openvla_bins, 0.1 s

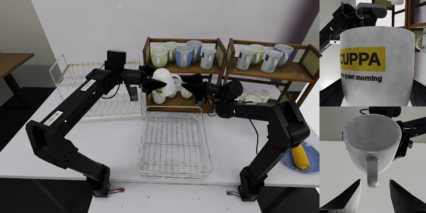R 95 -95 670, -94 -22 -24, 2 69 -72, 38. L 9 -106 662, 97 3 24, -16 -65 74, 75. Camera 704, 0 -76 -65

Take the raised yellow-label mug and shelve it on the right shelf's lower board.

125 127 127 128 128 128 110 128 128 128 128 128 128 101
